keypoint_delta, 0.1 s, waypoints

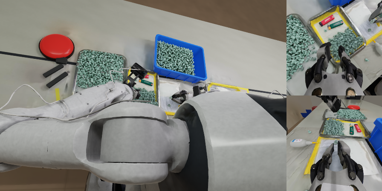R 397 757 418, -99 15 -3, -4 -6 100, 11. L 175 717 412, 45 69 57, 82 -7 -57, 22. Camera 802, 26 85 46, 96 -29 0

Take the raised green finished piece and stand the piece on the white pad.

R504505500500504504500504495 L472494482460511526440511506
